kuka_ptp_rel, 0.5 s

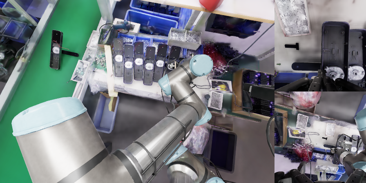R joints 46 -126 110 -94 -71 -42, 376 -365 423, 46 0 -89, -2 100 -1, 87. L joints 31 -51 80 -136 -73 -44, 588 -253 99, 40 -8 -91, 21 98 1, 3. Camera 283 8 746, 24 -3 -97, -2 -100 2

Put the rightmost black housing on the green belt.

L: PTP_REL {A1 -0.02, A2 -0.03, A3 0.05, A4 -0.04, A5 0.01, A6 -0.03}
L: GRIP(0.4)
